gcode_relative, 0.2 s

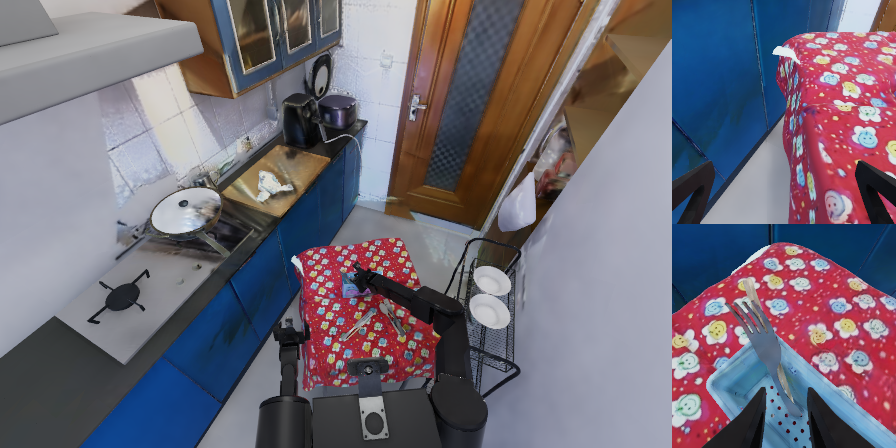R 632 -44 116, 60 53 -60, 69 -72 6, 29. L 438 241 97, 92 2 -39, 2 -100 0, 99. Camera -116 79 1253, 70 -4 -71, -7 -100 -1

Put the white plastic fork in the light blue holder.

T1 G91 G1 X-16.4 Y-16.7 Z13.7 A-3.5 B6.5 C-3.9 S29.6
